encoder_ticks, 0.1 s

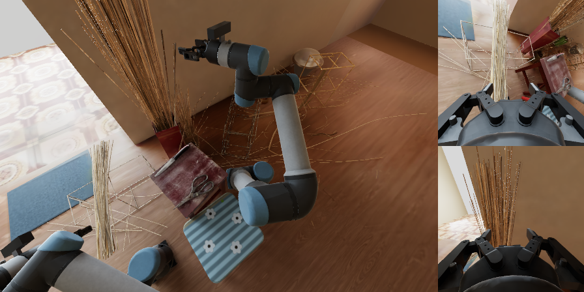R joints -208 -122 100 -147 -43 -2, 434 -226 746, 94 32 -14, 31 -95 -11, 85. L joints -151 -132 118 -79 -127 34, 189 439 396, 33 -50 -80, -18 -86 47, 85. Camera -143 65 1075, 42 -31 -85, -60 -80 0
-322,657,3190,380,1555,2023,85,335,550,3390,1144,604,2431,85

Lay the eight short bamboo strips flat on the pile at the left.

done
